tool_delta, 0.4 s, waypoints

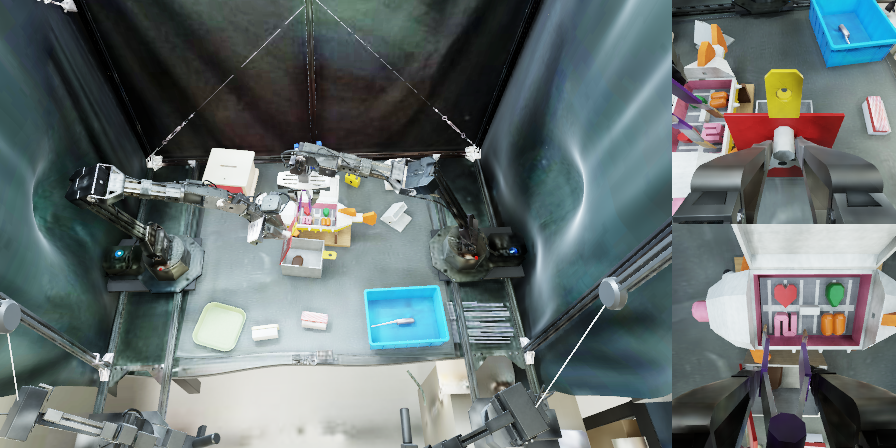R -80 1151 792, -1 100 -1, 100 1 -6, 34. L -138 1157 688, 72 69 -6, -9 0 -100, 18. Camera 1340, 1 85 53, 100 -1 0

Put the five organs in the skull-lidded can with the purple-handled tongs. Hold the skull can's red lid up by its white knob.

R504500508500500500496 L500501500500500500496
